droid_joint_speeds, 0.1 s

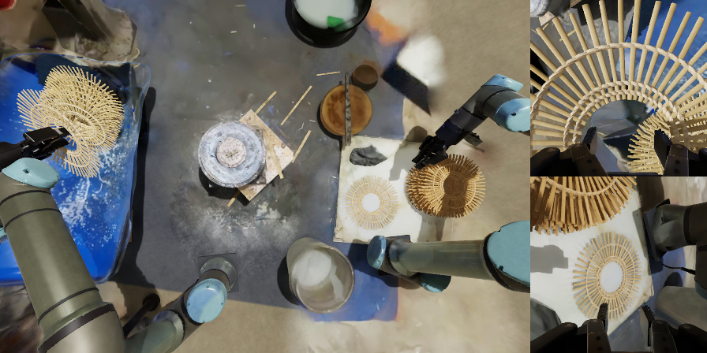R joints 63 -73 97 -70 -89 -88, 388 -425 150, -62 34 -70, -62 34 71, 36. L joints 126 -74 90 -121 -131 2, 547 724 295, 54 -42 -73, -29 72 -63, 62. Camera 351 196 928, 5 -5 -100, -9 -99 5

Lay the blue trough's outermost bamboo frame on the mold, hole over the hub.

[0.00, 0.00, 0.00, 0.00, 0.00, 0.00, 0.59, -0.13, -0.04, 0.01, 0.07, 0.11, -0.02, 0.00]
